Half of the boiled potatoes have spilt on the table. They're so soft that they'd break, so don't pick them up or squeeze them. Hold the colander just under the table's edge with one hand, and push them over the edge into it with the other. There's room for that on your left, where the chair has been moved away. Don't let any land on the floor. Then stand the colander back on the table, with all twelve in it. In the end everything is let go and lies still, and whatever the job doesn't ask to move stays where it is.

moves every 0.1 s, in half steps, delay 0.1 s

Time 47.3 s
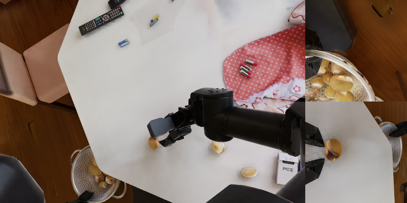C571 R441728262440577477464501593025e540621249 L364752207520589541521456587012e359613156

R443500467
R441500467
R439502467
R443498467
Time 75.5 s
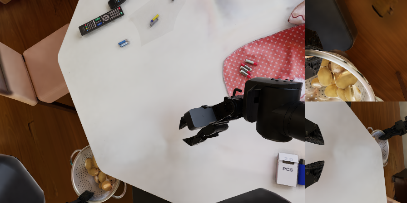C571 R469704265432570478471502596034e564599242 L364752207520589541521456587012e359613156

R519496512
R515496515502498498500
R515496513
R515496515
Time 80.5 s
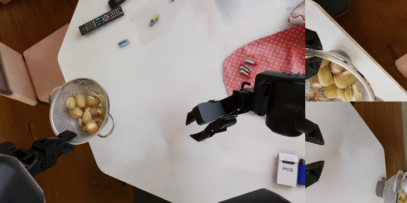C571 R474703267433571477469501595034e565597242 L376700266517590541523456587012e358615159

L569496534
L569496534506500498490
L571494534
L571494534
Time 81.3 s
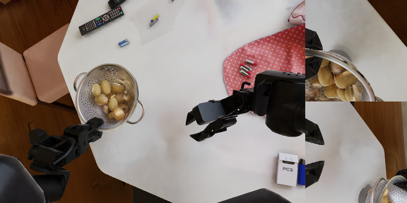C571 R474703267433571477469501595034e565597242 L403702277517588544522454586012e372628167

L536500519
L525506514
L521514512
L523514512e490508519
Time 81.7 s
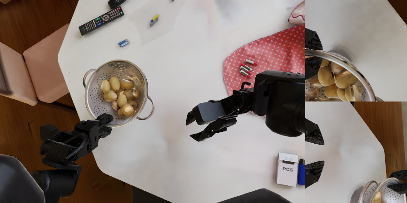C571 R474703267433571477469501595034e565597242 L408704279517589543523454586012e372630170

L519508512e482506520
L513506511
L513504509
L507506507
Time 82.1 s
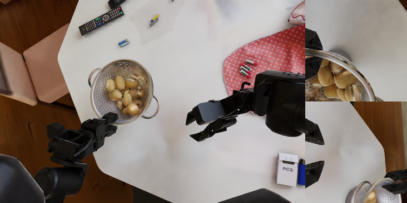C571 R474703267433571477469501595034e565597242 L411706280517589543523454586012e371631173

L503506508e483500511
L500508506e479500512
L498510504
L500508500
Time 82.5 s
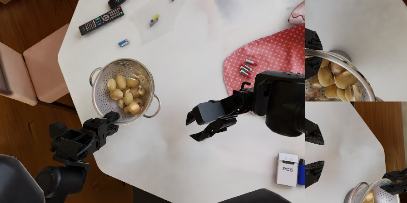C571 R474703267433571477469501595034e565597242 L411707281517588545522452585012e369632175

L500506496
L500504496
L498504494
L498506494
L498506496
L500504496
L500504496
L498504496
L498504496
L498502496
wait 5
L500500500502500500514
L500500502502500500514
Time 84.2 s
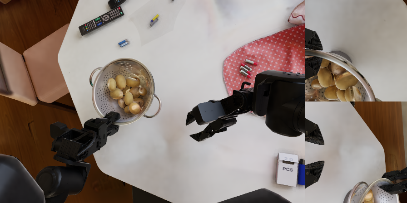C571 R474703267433571477469501595034e565597242 L411708281517588544522453585013e369632175

L500500500500500500512
L500498504500502500505
L500498506
L500498504
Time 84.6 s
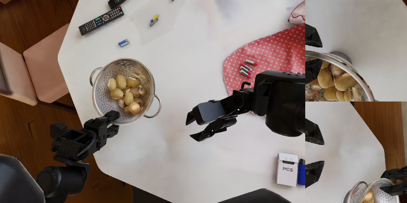C571 R474703267433571477469501595034e565597242 L411708281517588544523453585024e369631175

hold
hold
L497474486
L492448473
L487432467
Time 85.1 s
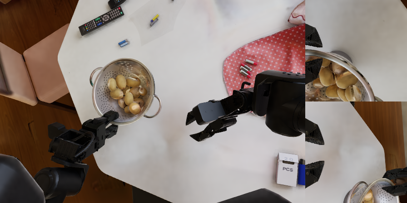C571 R474703267433571477469501595034e565597242 L410703279517588544523453585024e367629172

L485430465
L485424463
L485422459
L490452475
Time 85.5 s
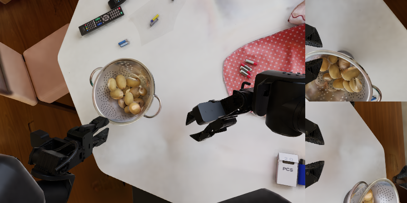C571 R474703267433571477469501595034e565597242 L407687271517588544523453585024e363624165

L495486492
hold
hold
hold
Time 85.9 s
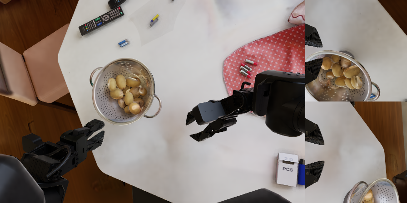C571 R474703267433571477469501595034e565597242 L407686270517588544523453585024e362622163

hold
hold
hold
hold
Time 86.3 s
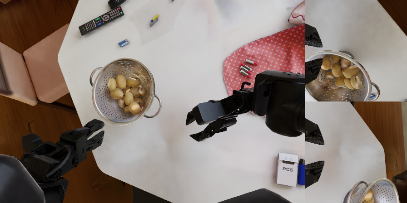C571 R474703267433571477469501595034e565597242 L407686270517588544523453585024e362622163

hold
hold
hold
hold
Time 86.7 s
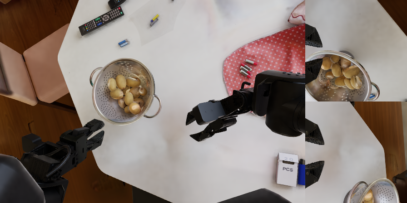C571 R474703267433571477469501595034e565597242 L407686270517588544523453585024e362622163

hold
hold
